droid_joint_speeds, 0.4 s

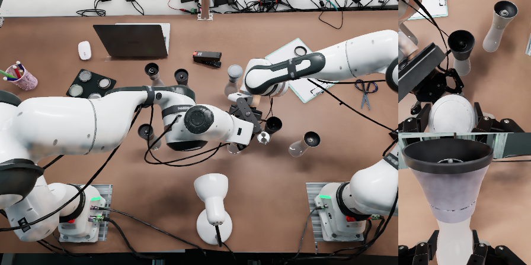R joints -11 49 51 -119 10 117 -130, 229 -118 68, -81 25 -53, 29 96 0, 50. L joints -56 13 -13 -123 16 163 -18, 227 -116 222, 20 -43 -88, -91 -42 0, 63. Camera -44 18 1044, 32 2 -95, -1 -100 -2

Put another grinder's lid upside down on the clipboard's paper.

[0.00, 0.00, 0.00, 0.00, 0.00, 0.00, 0.00, 0.89, 0.00, 0.00, 0.00, 0.00, 0.00, 0.00, 0.00, 0.74]
